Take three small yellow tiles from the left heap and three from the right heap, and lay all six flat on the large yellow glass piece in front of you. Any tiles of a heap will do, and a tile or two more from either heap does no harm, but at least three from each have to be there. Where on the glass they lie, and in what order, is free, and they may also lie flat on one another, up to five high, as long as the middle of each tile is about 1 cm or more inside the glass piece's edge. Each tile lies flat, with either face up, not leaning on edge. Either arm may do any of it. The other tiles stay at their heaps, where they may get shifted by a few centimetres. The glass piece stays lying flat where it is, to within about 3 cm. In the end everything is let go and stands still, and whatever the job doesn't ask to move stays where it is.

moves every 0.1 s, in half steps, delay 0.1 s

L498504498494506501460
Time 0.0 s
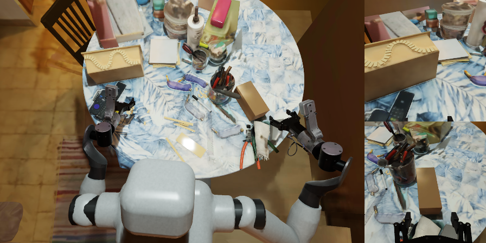C573 R595736328470560574593502536071e595735213 L432767356513558580599501484064e405757234

L498510498488512501460
L488512499482516506460
L488516497477522506477
L484514500477524508489e377428560
L478516500477524514500
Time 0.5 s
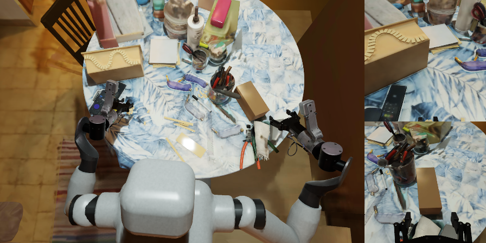C573 R595736328470560574593502536071e595735213 L432771355525573564594499465017e390747244

L476518500475524516500
L482518500475526514500e418398568
L476518502478524518500
L480516500478524518500
L482516500478526518500
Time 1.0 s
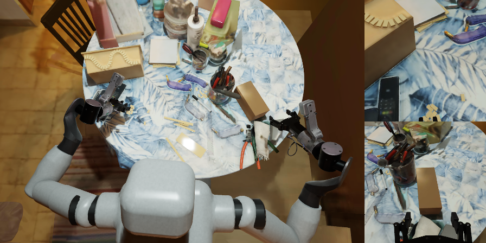C573 R595736328470560574593502536071e595735213 L429777353527588538583499444017e373725260

L480514502480526518500
L480514504482524518500
L482512504482524520500
L486514501482524520500
L488512503484524522500
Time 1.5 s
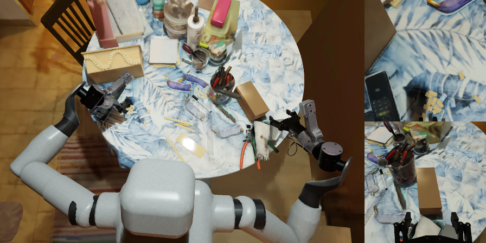C573 R595736328470560574593502536071e595735213 L425783351517597515567500426017e372710274

L494506505491514513500
L496504504493514511500
L492510499489516513500e518462536
L494510501489516515500
L490508503491516515500
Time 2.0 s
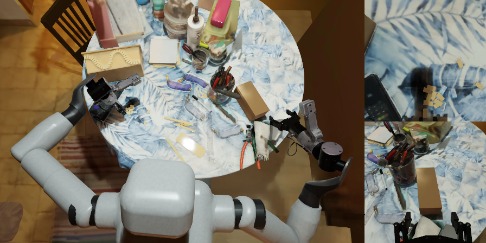C573 R595736328470560574593502536071e595735213 L424785351508600505557500418017e376702283

L492510501491518515500
L492508501493516515500
L498502502497508508500
hold
hold
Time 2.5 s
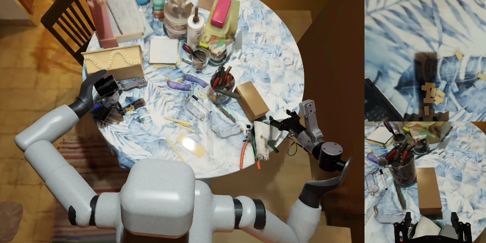C573 R595736328470560574593502536071e595735213 L423787351500600500549500413017e380699289

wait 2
L498516500
L498528500500500498500
L500532496
L500526496
L502520498
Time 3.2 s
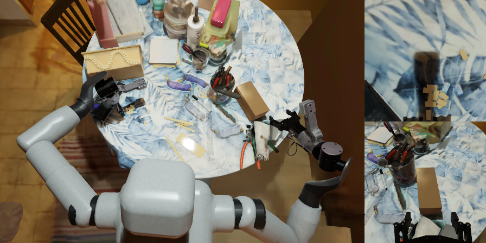C573 R595736328470560574593502536071e595735213 L422792351500600500549500413017e381700289

L502518498
L502516498
L502512498e505494506
L504512500e505492508
L498512502
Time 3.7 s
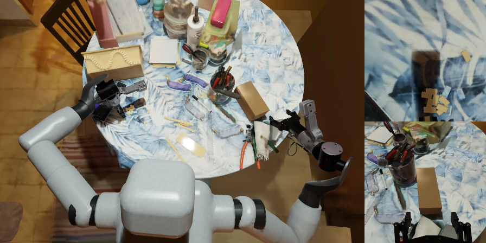C573 R595736328470560574593502536071e595735213 L423795351501600500549500413016e381701289

L500512498498500500484
L500510496498500500484
L499506494498500500493
L499504494498500500494
L499504494498500500494
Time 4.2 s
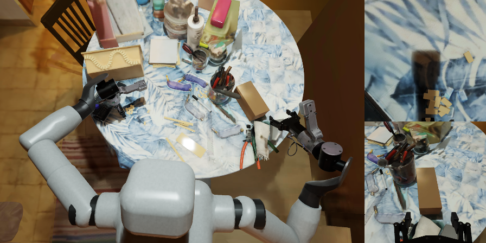C573 R595736328470560574593502536071e595735213 L423795351501600500549499413007e381700290

L500504496
L500504496
L500504496
L500504496
L500504496
L500504496
L500504496
L500504496
L500504496
L500504496
L500504496
L500504496
L500504496
L500488496
L500470496
L527450489502510500494
L554442481504520500494
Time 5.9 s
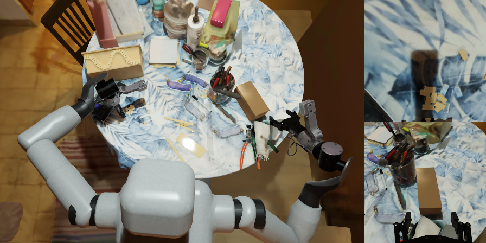C573 R595736328470560574593502536071e595735213 L426790348500600499545499411007e382698291

L568460473502526498494
L566482473502526500494
L568492471500526500494
L546492481500516500494e516484515
L546492481502516500494e516482515
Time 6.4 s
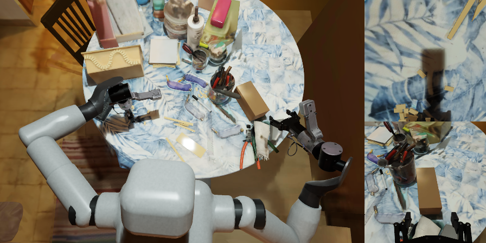C573 R595736328470560574593502536071e595735213 L440786341500600498527498404007e385695293

L556494478502522500494
L571496469500526498494
L546496481502518498494
L546496481502518500494
L558496476502522500494
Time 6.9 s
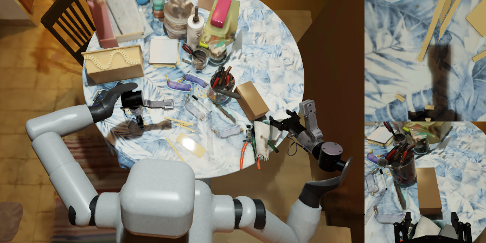C573 R595736328470560574593502536071e595735213 L454786334500600499509499400007e390693298

L571494469502526498494
L544494482502516500494e528480519
L546496481500516500494e534478521
L556494478502522500494
L567496469502526500494
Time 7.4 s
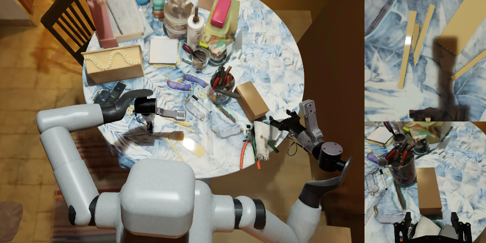C573 R595736328470560574593502536071e595735213 L468786328500600499491499400007e399691303

L546496481502518500494
L546496481500516498494
L558496476500520500494
L569496471502526500494e562478522
L547496483502518498494e544476514
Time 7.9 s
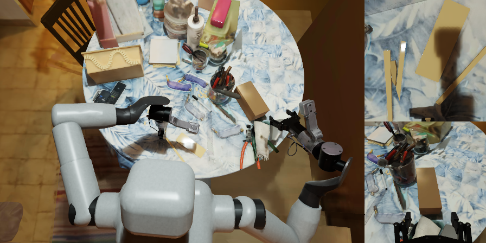C573 R595736328470560574593502536071e595735213 L482786320500600499473499404007e410690307

L541494486502516500494
L556496478502520500494
L569496469502526500494
L546496481502516500494
L547496483502516500494
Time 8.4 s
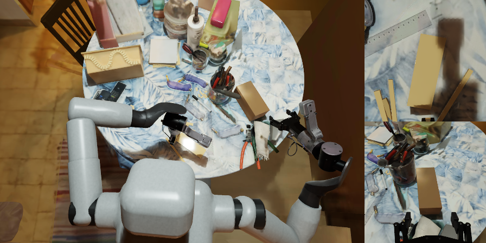C573 R595736328470560574593502536071e595735213 L494786314499600500458499409007e423687310

L558496478500520498494e559484504
L569496471500524498494e568484501
L543496488502516500494
L544496482502516500494
L558498478502522500494
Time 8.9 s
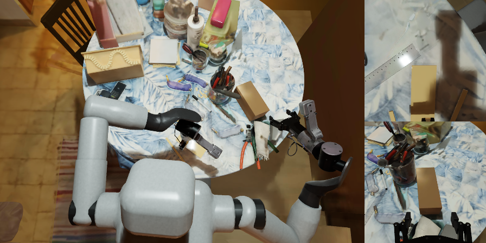C573 R595736328470560574593502536071e595735213 L507786308499600499442499418007e436686310

L569498469502526498494
L545498484502516500494
L543512484500514500494
L552524481502518500494e535562492
L544522478500514500494e518582494
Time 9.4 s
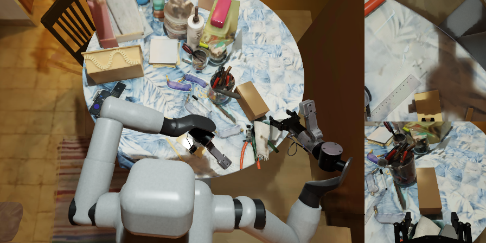C573 R595736328470560574593502536071e595735213 L518789305498600503429501429007e446689309

L526524475494504497494
L511528491
L506520497
L504510496
L504500500500498498514
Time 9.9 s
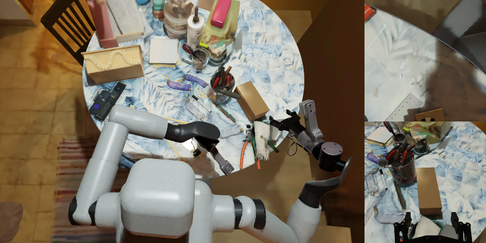C573 R595736328470560574593502536071e595735213 L521794301500600500428500431007e448700308

L502500500500498498509
L502498500500500500506
L500498500
L500488500
L498478500
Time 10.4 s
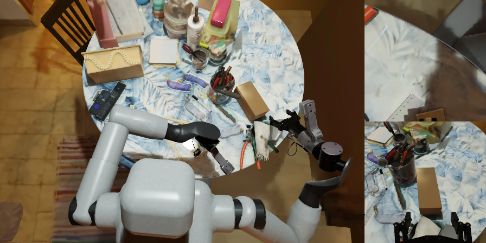C573 R595736328470560574593502536071e595735213 L521794301499600500428500430015e447699308

L493458507
L487446511
L481440516500500498510
L477438516500500498510
L489460513502500498507
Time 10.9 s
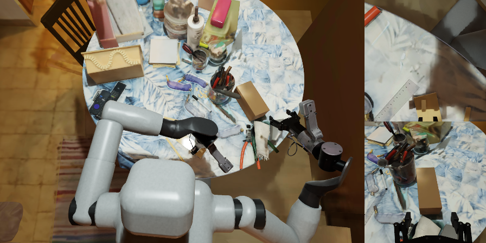C573 R595736328470560574593502536071e595735213 L517782303499600499428499430023e443694309

L501484506
L502494500
L502494502
L502496502
L502498502
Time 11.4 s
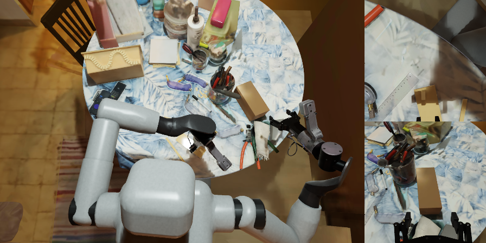C573 R595736328470560574593502536071e595735213 L517780304500600500428500430025e439691310

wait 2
L493500509500496500500e492500501
L473502531500484498500e468502503
L441508558498470498500e434504504
L409512579498458498500e408508501
L382518586498450498500e387510495
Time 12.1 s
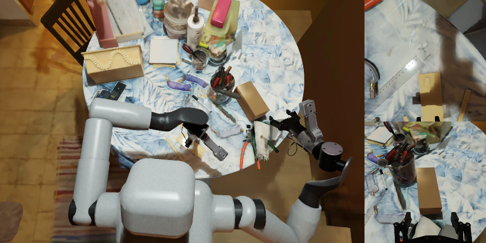C573 R595736328470560574593502536071e595735213 L503781317502600500447501415025e425692309

L358522584498444498500e374510482
L341524576498440500500e370510471
L333524561498442502500e375510460
L341522542498448504500e389508453
L360520524498454504500e409506453
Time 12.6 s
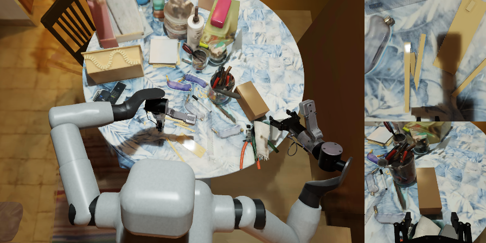C573 R595736328470560574593502536071e595735213 L467785334501600501491501400025e401694303

L391516511498466502500e432504459
L432512501498480502500e459504472
L474506497498492502500e485504489
L495504494
hold
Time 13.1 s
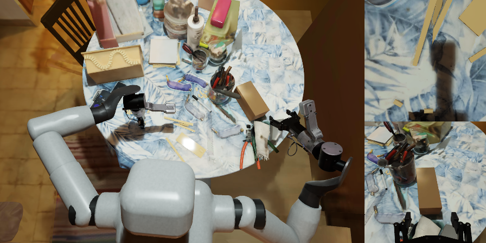C573 R595736328470560574593502536071e595735213 L452788335500600500508500400025e389695297

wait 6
L500512498
L500522498
L500522498498500498500
L500518500
L500516502
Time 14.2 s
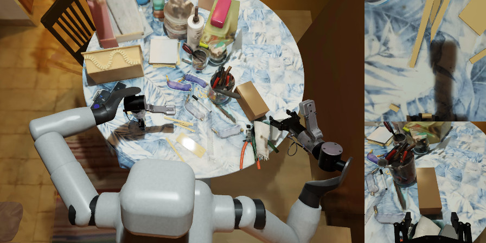C573 R595736328470560574593502536071e595735213 L452792335500600499507499400025e389696297

L500516502
L500514502e507492505
L500514502e507490505
L496512504
L498508502500500500475
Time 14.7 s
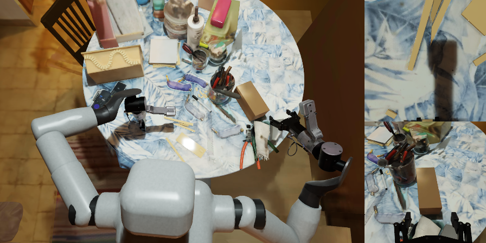C573 R595736328470560574593502536071e595735213 L452795335501600499507499400025e390697298

L498506502500500500475
L498504498500500500484
L498504498500500500484
L498504498500500500484
L498504498
L498504498
L498504498
L498504498
L498504498
L498504498
L498504498
L498504498
L498504498
L498504498
L498504498
L498504498
L498504498
L498488498
L498470498
L523452492500510502490
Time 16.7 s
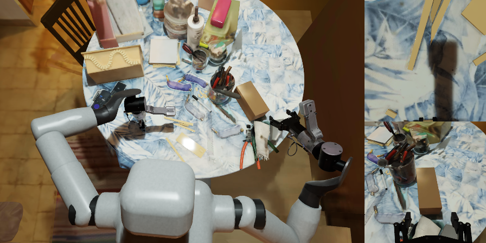C573 R595736328470560574593502536071e595735213 L453791334500600499506499400016e392694299

L546444481502522500490
L562462474502530500490
L564482472502530500490e545468526
L554494473500526500490e543472524
L550494477502526502490
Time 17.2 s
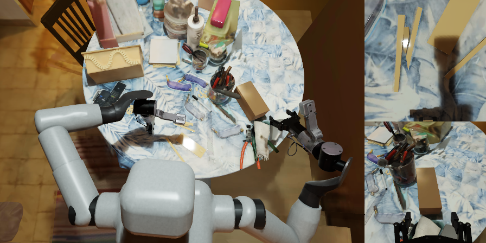C573 R595736328470560574593502536071e595735213 L466785328501600499485499401016e398689302

L558496472502528502490
L554498473500526500490
L554498475500526500490
L560498474502528500490
L552498477502524500490
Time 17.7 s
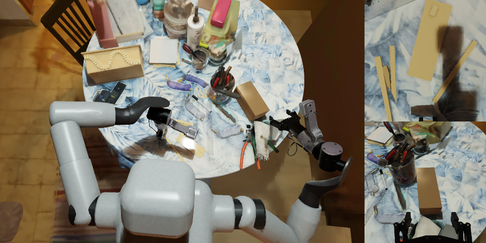C573 R595736328470560574593502536071e595735213 L481785319500600499460500408016e411686307

L550498477500524500490e554482513
L558498474500528500490e563480512
L552498481502526502490
L552498479502526502490
L558498476502528500490
